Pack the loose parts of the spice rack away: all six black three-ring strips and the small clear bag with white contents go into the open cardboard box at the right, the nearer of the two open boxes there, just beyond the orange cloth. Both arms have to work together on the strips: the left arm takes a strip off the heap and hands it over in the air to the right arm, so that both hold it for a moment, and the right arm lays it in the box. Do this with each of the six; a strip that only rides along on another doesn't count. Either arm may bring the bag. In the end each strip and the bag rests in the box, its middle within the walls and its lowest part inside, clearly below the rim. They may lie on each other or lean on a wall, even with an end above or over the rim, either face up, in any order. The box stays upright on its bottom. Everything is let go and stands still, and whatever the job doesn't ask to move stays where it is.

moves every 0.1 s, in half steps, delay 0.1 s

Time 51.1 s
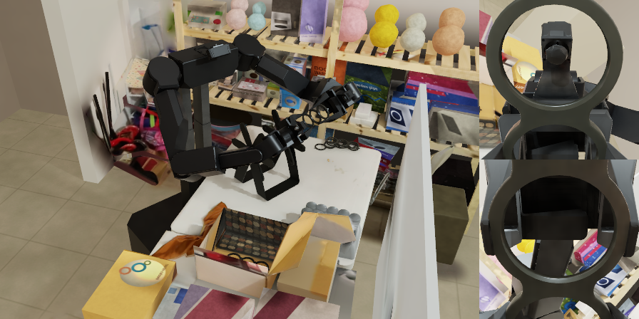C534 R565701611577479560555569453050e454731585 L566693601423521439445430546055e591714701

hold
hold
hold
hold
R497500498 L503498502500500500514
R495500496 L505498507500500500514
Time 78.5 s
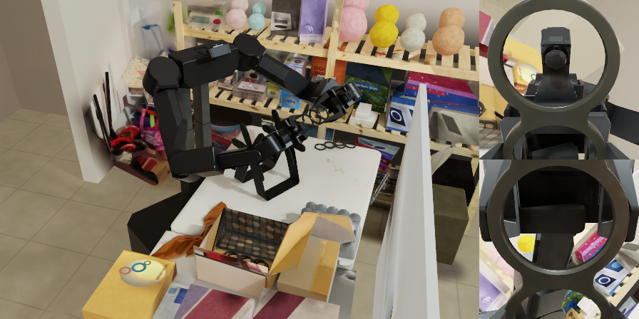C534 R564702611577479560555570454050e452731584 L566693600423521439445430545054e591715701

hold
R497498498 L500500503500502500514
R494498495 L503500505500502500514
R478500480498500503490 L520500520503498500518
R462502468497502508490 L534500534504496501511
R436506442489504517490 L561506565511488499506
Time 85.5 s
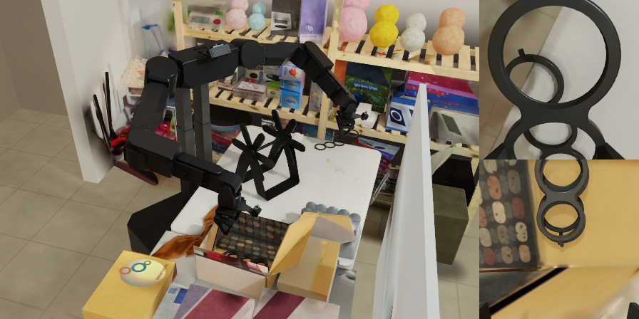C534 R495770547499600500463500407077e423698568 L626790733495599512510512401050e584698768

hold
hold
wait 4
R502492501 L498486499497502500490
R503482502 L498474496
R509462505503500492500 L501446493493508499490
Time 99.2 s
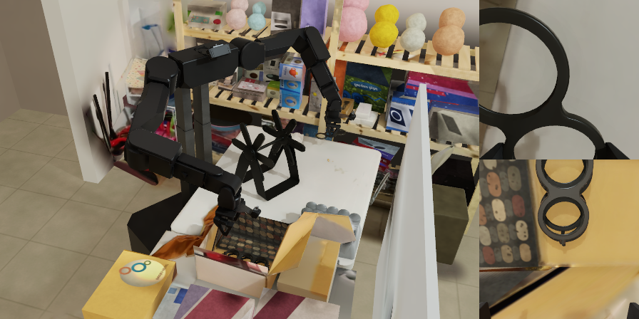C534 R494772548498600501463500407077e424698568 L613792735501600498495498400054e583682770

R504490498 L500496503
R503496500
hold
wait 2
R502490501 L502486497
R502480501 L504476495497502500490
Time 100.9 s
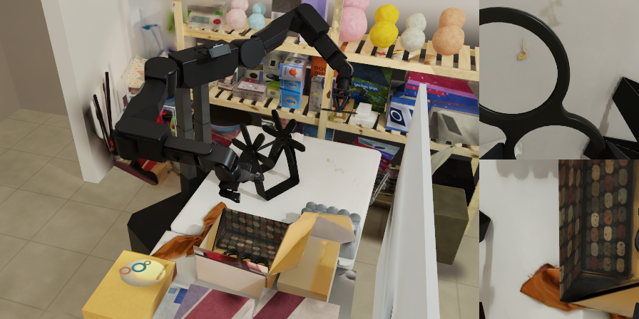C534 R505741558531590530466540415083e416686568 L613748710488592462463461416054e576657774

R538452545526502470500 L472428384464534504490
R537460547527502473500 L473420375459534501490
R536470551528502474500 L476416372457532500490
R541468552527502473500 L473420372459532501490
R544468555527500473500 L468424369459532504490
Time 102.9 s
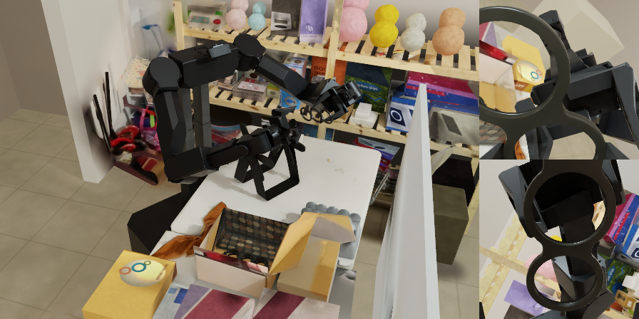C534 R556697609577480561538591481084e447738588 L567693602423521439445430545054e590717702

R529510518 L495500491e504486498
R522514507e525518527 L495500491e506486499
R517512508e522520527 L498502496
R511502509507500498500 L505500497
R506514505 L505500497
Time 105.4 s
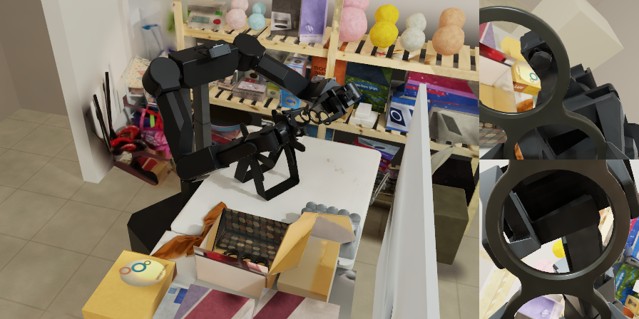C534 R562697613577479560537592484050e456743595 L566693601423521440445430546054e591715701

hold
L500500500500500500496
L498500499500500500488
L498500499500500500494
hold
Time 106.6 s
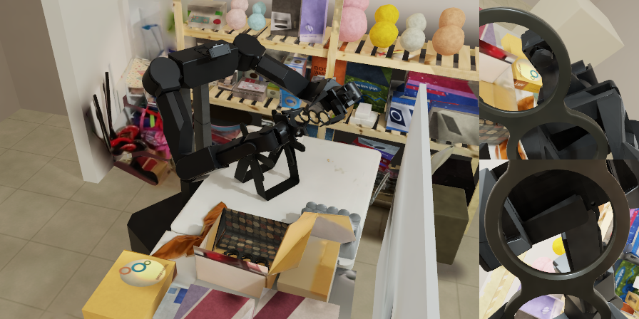C534 R560698613576481562535592484050e454742594 L567694602423522440445430545074e591714703

R430504430482502516490 L575504569511486489500
R416512416470504525490 L577508596516484480506
R408510410464502530490 L567518609521484476506
R411504410458500534490e422420434 L552532622526482470512
R417514415456500537490e427412440 L539542625530480468509e500440640
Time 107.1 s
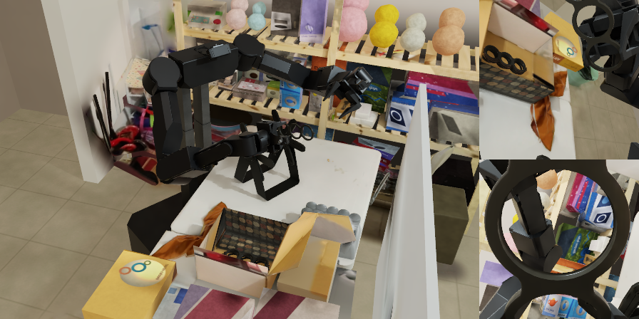C534 R543704598576506564517594471050e439737585 L584697620433538436432433530082e595709721

R423528420460498538490 L519546632530486468513e489432641
R422542411457500542490 L512558634533490467509
R429550409461502540490 L501562628529492469505
R432556411462502542490e442404470 L493568626528494474500
R434568415462502542490e448406475 L489568631530498475500
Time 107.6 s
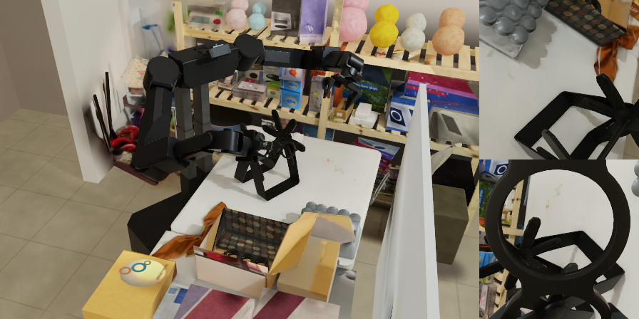C534 R521715578560558555487575435050e423717574 L594710655461571442412452500098e590692756

R429572412460502545490 L487568630528498477500
R438580421461504543490 L483572626526500477500
R446584433464502540490 L477576630527504478500
R446590440465500541490e496450492 L472576630525506481500
R446592435462502542490e506456492 L469578628522506484500
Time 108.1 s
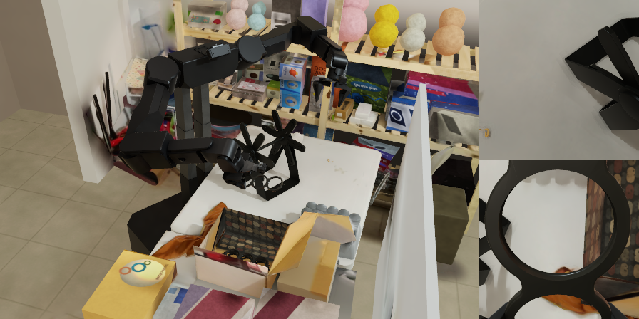C534 R507737562531591529468538413050e417703570 L593726686481588456404475491099e576668778

R452600442465502539490 L464580627521508486500
R460606454471500533490 L458580622518510486500
R470618464480500525490 L450580619514512488500
R482628478488500519490e536518500 L446580615513514490500
R480642487496502515490e536528503 L441584611509514492500
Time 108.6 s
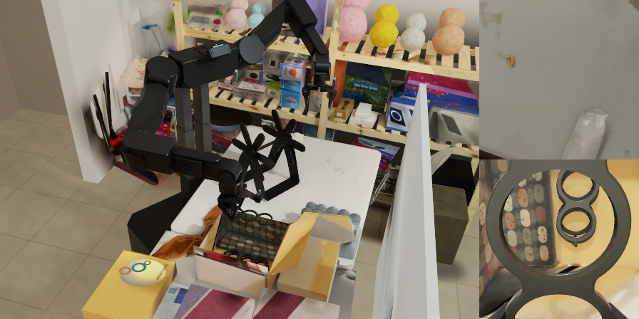C534 R498762549506600501463503407050e420701569 L588746717496595469400496499099e565648781

R477638484499502512490 L437584603505514494500
R484622482499504504490 L432586599504512495500
R486612489501504506490 L433586592502512497500
R489584491 L432586574502506501500
R493562492 L441586556503504502500
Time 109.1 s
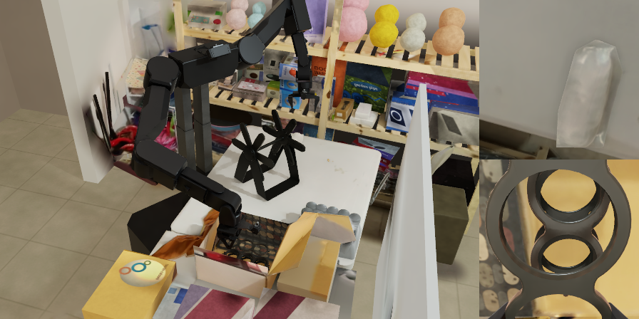C534 R496793548502600500463501407050e428710571 L577767742505595471401508511099e566649780

R496538492 L450576532502506507500
R496524492 L466560521502502507500e544552476
R497512495499500502529 L484538510e530534481
R498508496499500502529 L486526505
R498506499499500502520 L494512498
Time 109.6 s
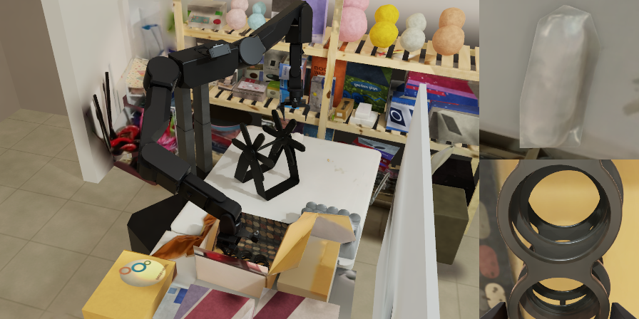C534 R496799547501600500463501407066e431714572 L570781748503596471401507513099e575659776

R498506499 L496508499
R498506499 L494506498
R498504499 L492506497
L492506497
L492506497
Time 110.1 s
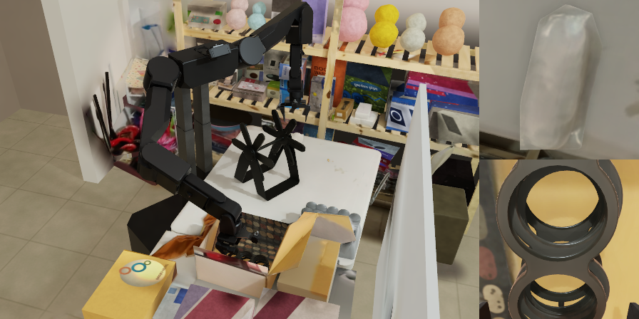C534 R496800547501600500463500407077e431714572 L570782748503596471401507513099e575660776

L496504499
L497500500
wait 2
R500480500 L499512494506504499500
R500458500 L501524488513508500500
R504406498 L502550466522516502500
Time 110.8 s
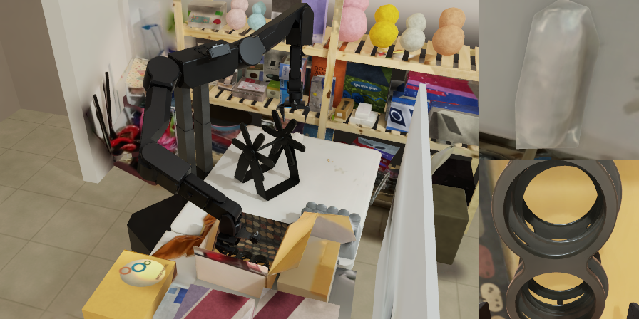C534 R495800548499600501463500407077e431713572 L569784749502597476401506514099e577663775

R499364494 L509566453530522498500
R508342481496500492500 L508574445521520499500
R511354486496500489500 L507572452517516501500
R507410498498498493500 L516562477512508497500
R502448501 L519550479
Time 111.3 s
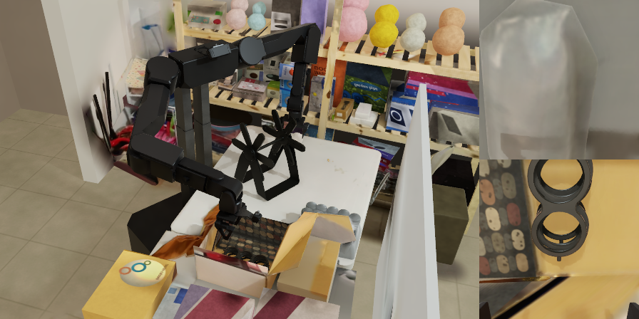C534 R495775548498600500463500407077e425702569 L568802743498600500404498529099e585681768

R498472499e495462493 L514530496
R499476494e498458493 L509518502
R491476485 L505508504
R491484493
R489488494
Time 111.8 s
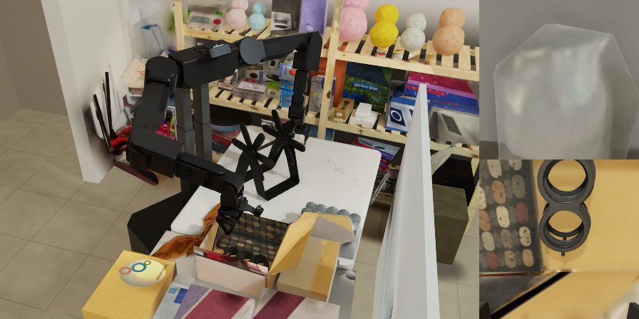C534 R496771548499600500464500407077e425698568 L570808740501600500404501530099e587688765

R492486494
R495486493
R501490498
R500494500
hold
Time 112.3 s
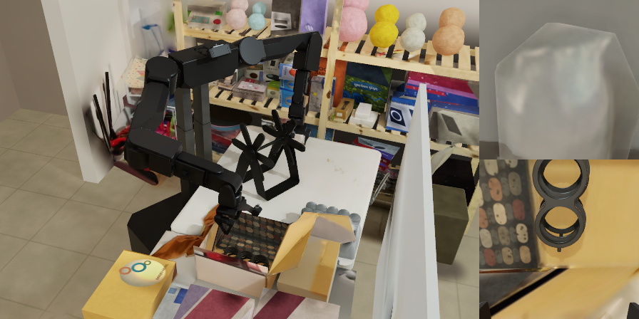C534 R495770547499600500463500407077e424697568 L571808740501600500404501530099e587688765

hold
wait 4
L498498499500502500460
L500498500500502500460
L500498497500500500460
L501498498500500500473
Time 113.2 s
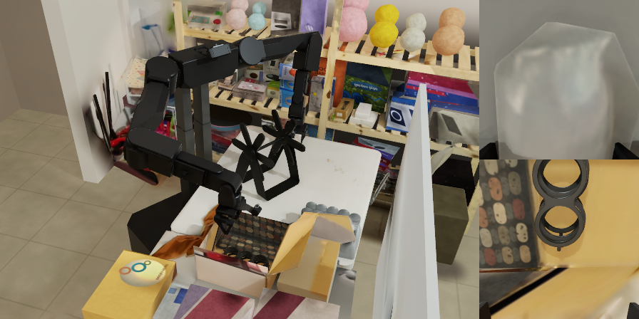C534 R495770547499600500463500407077e423696568 L571808740501600500405501530056e587688765

L500498497500500500488
L500498500500500500490
L498498499499500502490
L500498500500500500490
L501490498
L501480498
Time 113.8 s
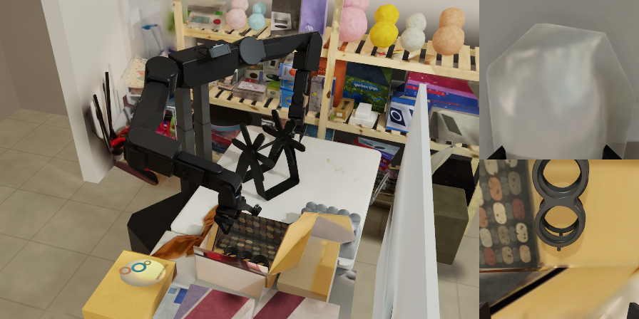C534 R495770547499600500463500407077e423696568 L570808740500600500405500530047e586687765

L500456500
L503436502
L511424499
L508426493
L503444492
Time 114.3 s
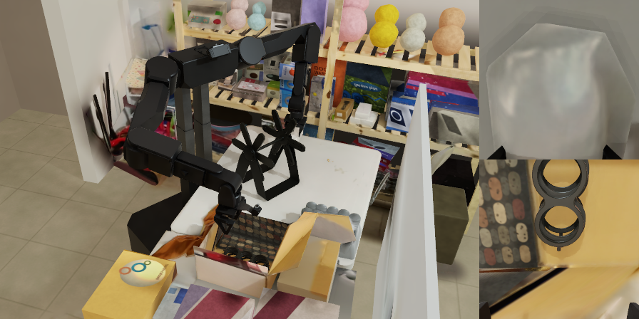C534 R495770547499600500463500407077e423696568 L569797742499600502405499531047e584679769

L503460492
L501478496
L504486495
L507492498
L504492498
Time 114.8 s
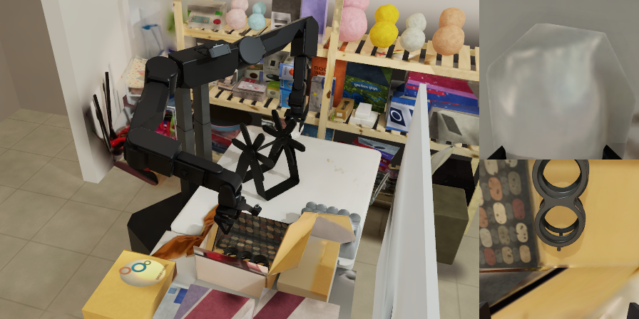C534 R495770547499600500463500407077e423696568 L569792741499600501405499531047e582673772

L506492499
L504492498
L506492499
L503496500
L501498498
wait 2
R502490501 L503488492
R503482502 L508478486
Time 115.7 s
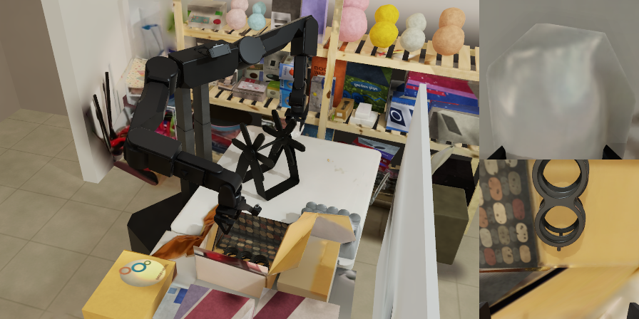C534 R495770547499600500463500407077e423696568 L570791741500600500405499530047e581672772

R508460506503500492500 L519454469493498499490
R511446509507500488500e487462497 L523436457492496501490
R517426511509498482505e478454498 L535412439490494500490
R521416512509496479505 L541398422486494502490
R529426525516496470511 L546390409482496501490
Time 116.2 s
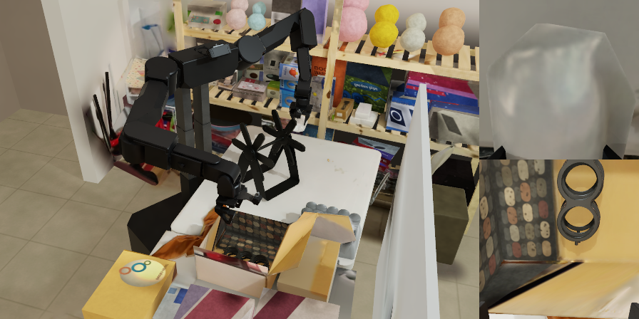C534 R498758550509599507464510407080e420690568 L574775731495600496403496526047e576665777

R535430530517496465510 L547392407480496502490
R537434531517496465514 L545396403478496506490
R538438535518496464510e480492502 L550400404479494507490
R539444538520496465507e486498502 L552406398481496508490
R536448536518496468500 L545412388479498511490
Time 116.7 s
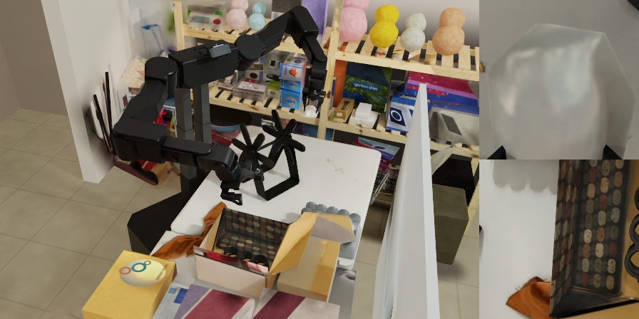C534 R507740559539589526474537411097e414688568 L582747708486597480403491521047e571663781

R545448540520496465500 L540414381476498514490
R545452546520494465500 L539414383476498517490
R546470549522496469500 L535418378476498521490
R548472553522494469500 L533420374476498524490
R554468558522492466500 L527424371477500525490
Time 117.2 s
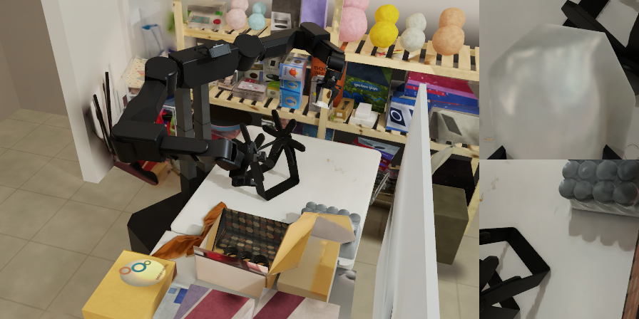C534 R518725568563566540492557418099e413691569 L588724680469587463406476523047e582677771

R562468564523492465500e529562502 L523426368478500528490e556566396
R561472565523492467500e536572506 L514432366477500533490e551556387
R562472567524492466500 L509434362476500537490
R562470564523492465500 L502438364479500537490
R560472563523492465500 L495448361481500541490
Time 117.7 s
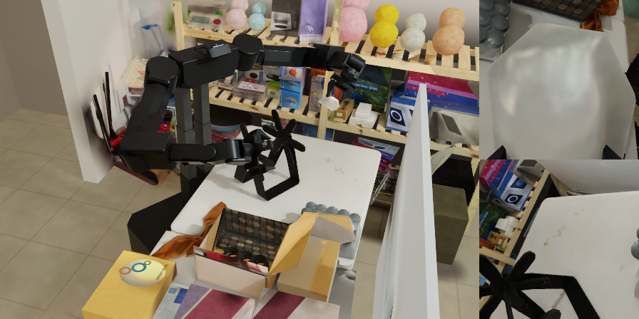C534 R532715580578535552515570430099e418703570 L590705648446566448416456531047e594690746

R561478561524492466500e558586520 L478454363481502544490
R561480558526492467500e565594528 L469460364481500544490
R566482555527496465500 L449474374483502540490
R569484549525498469500 L433482381486502534490
R571486548520498475500 L426494406490504525490
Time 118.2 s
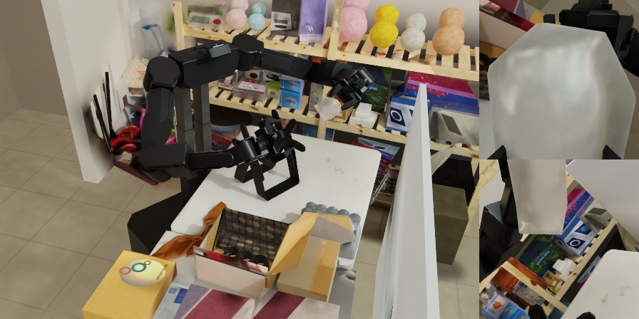C534 R545706596579497561544572446099e432719575 L581693615427532439436435542047e597698719

R574488551516498480500e586562542 L426504426495504519490e480558426
R570490550511498486500e582552541 L441512452499502512490e480558448
R567490547515500491500 L443512468497506508490
R554498535507500498500 L468508485
R543502529 L485508493
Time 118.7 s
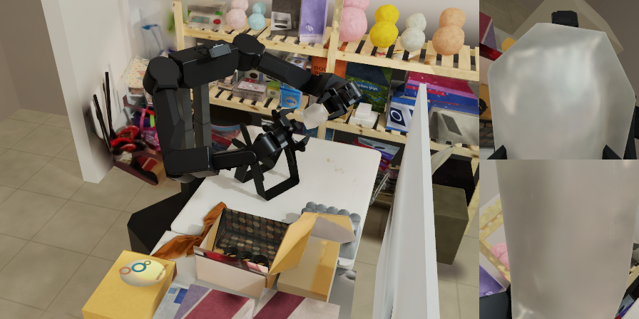C534 R560700608576479561556569454099e449728581 L567693602423520439445430546047e594707705

R533506516 L489508494e490524487
R525508514 L489508494e488528486
R517506508 L486504492
R513504505 L488512493
R512504507 L492510497
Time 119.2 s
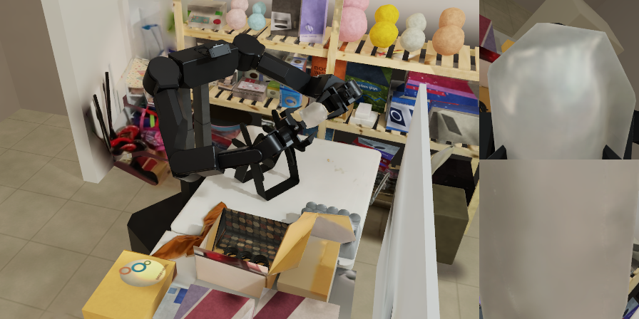C534 R564700611576478561556570455099e453729583 L567692601424520439445430546047e593710704

R512504507 L495508496
R512504507 L497504498
R512504507
R509502505
R504502501
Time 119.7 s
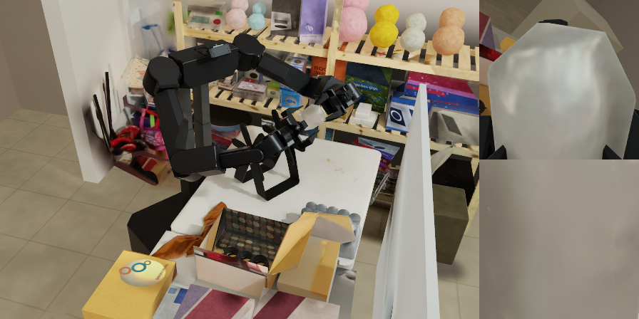C534 R565701611576478561555570455099e454729584 L566693601423520440445430546047e593711703

hold
hold
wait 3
R500498500500500500460
R500500500500502500460
R500500500500500500460
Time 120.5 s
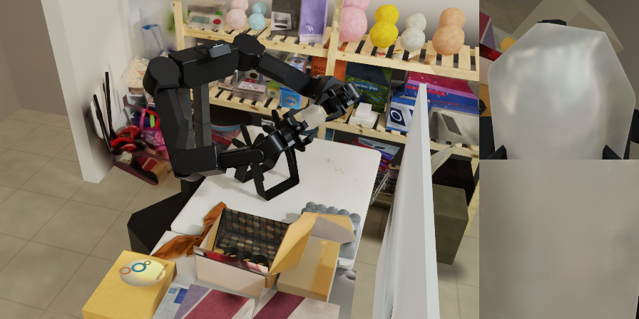C534 R566701611577479560555570455075e454729584 L566693601423520439445430546047e593711703

R498498503500498500472
R500500500502500501487
R500500500500500500490 L500496500
R500500500500500500490 L500496500
R500500500500500500490
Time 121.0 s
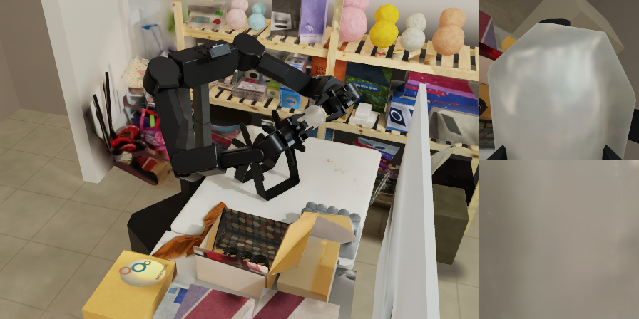C534 R566701611577479561555570455047e454729584 L566694601423521439445430546047e593711703

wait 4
L500498500500500500514
L500500500500500500509
L500500500500500500506
hold
hold
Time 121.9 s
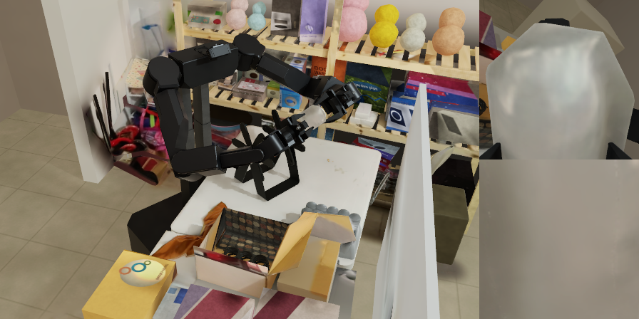C534 R566701611577479560555570455047e454729584 L566694601423521439445430546056e593711703

hold
L500500500500500500521
L500500500500500500521
L500500500500500500512
hold
hold
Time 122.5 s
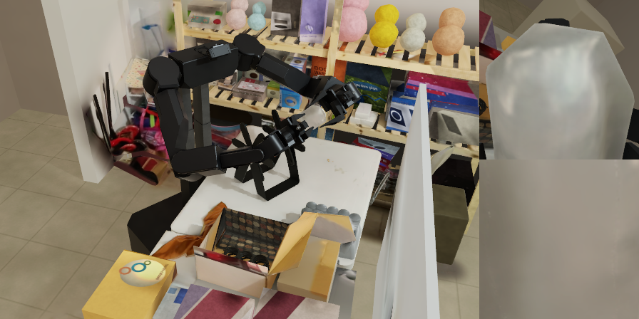C534 R566701611577479560555570455047e454729584 L566694601423521439445430546076e593711703

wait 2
R491500493 L508496506500500500513
R481500485500500503490 L514494511500500500513
R457502464495502509490 L533490523500498500507
R436506442488504516490 L550488534
R414504422480506525490 L576484549502494501500e506498538
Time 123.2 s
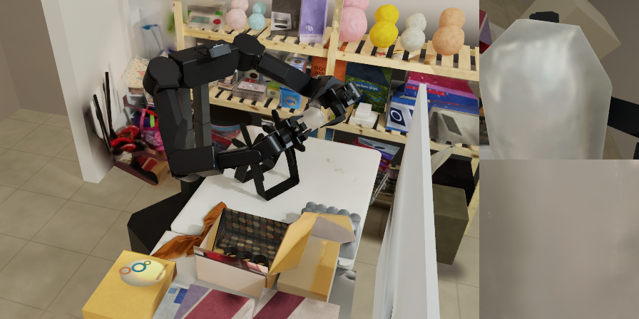C534 R564702610577482561553572455047e452729583 L566693602422521441446430547089e593711703

R406498419475506531490e400456462 L586480555502494501500e506498541
R401496419469506537490e402448466 L577480548499494502500
R402498421469508539490 L568494540502492501500
R405508417465506541490 L551492530502494501500
R409518418464506543490 L537494521
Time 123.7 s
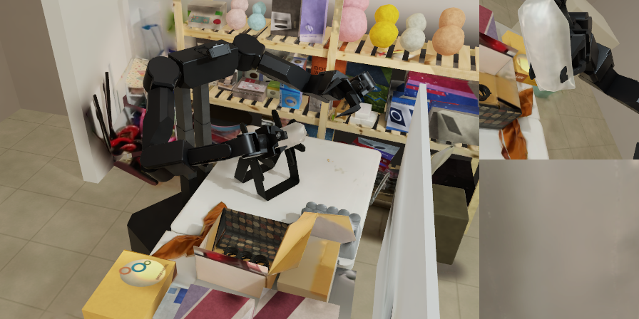C534 R543709590579521558524576439047e430718574 L580689613422521441446430546089e594710710

R418540420466508547490 L523496513
R418548423467506548490e453446491 L515494510
R422554421469508547490e464450494 L514494508
R427560418470510545490 L514494508
R428576420469512549490 L514494508
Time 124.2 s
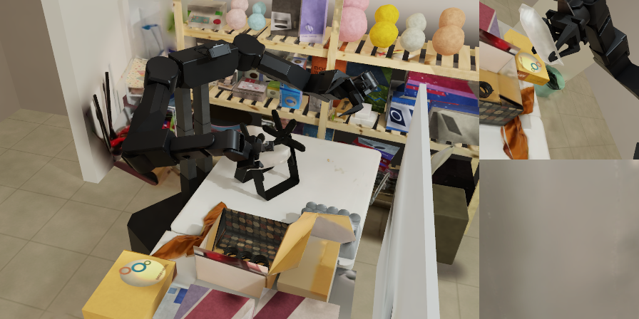C534 R521722570557571540491554416047e418701570 L583689615422521441446429545089e594709711

R434580425472512549490 L514494508
R439588439472508549490e505454494 L511494506
R446592440470510548490e516454492 L506496502
R445602444471508546490
R455610454478508541490
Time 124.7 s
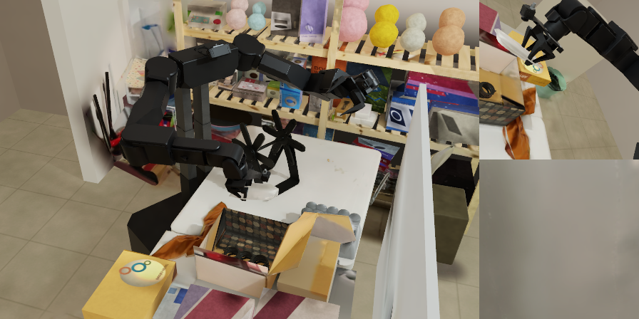C534 R507745555521597513469519407047e421693568 L585689616423521440445429545089e595709712

R469624471485506532490
R481632482490502523490e544528502
R474648487496502515490e539542505
R473646486499502512490
R477630490502504507490
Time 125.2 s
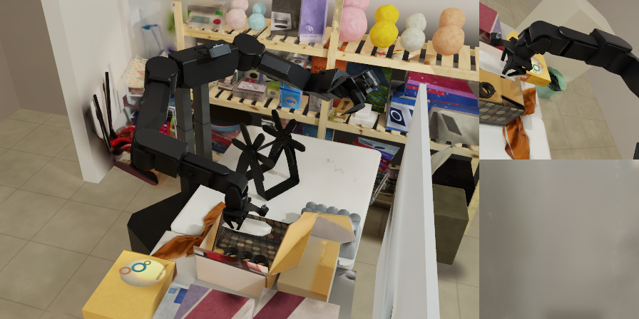C534 R502771547503600500464501407047e429697568 L585689616423521440445429545089e595709712

R484616495501504506490
R489584494
R491562498
R494538498
R493526499
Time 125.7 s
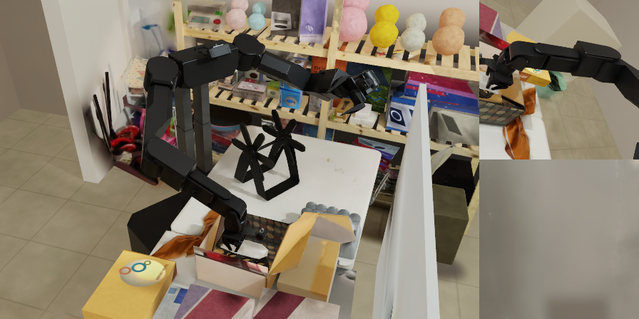C534 R500796546501600500462500407047e436709571 L585689616423521440445429545089e595709712

R494516501502500501539
R493510502502500501539
R495508503502500501528
R496508505500500500509
R495508503
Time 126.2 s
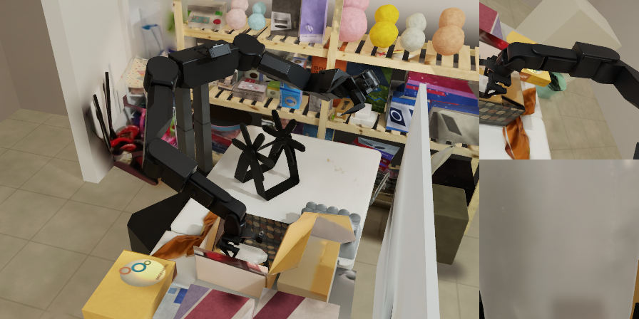C534 R500798545501600500462500407084e437710571 L585689616423521440445429545089e595709712

R495508506
R496506505
hold
hold
hold
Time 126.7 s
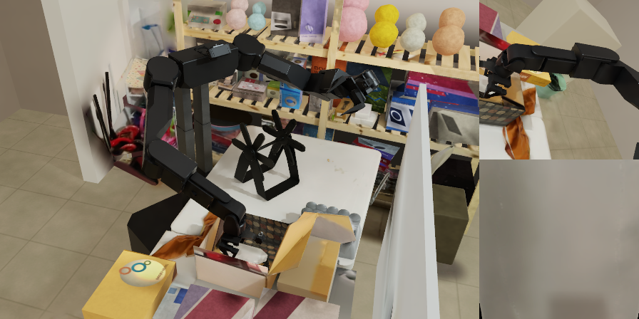C534 R499799546500600500462500407084e436710571 L585689616423521440445429545089e595709712

hold
R497486500
R497472500
R498436499
R498406493
R507366485
R513346487498498493500
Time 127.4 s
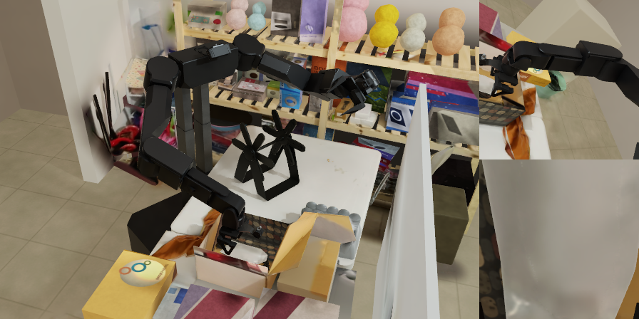C534 R497790547497600501462500407084e432706570 L585689616423521440445429545089e595709712

R512362494498498493500
R508382496499498494500
R503418500
R504440495
R500466497e494466498
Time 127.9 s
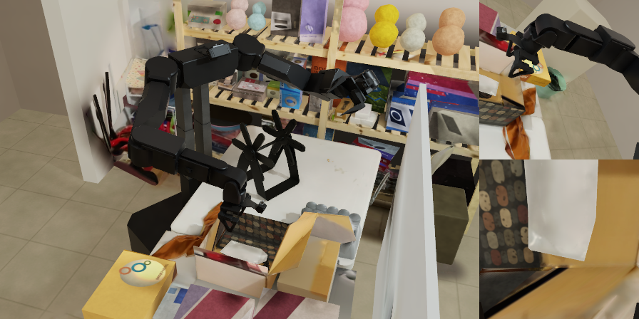C534 R499765546498600501463500407084e427694568 L585689616423521440445429545089e595709712

R498478496e496472499
R492484491
R492490494
R494490495
R494490495
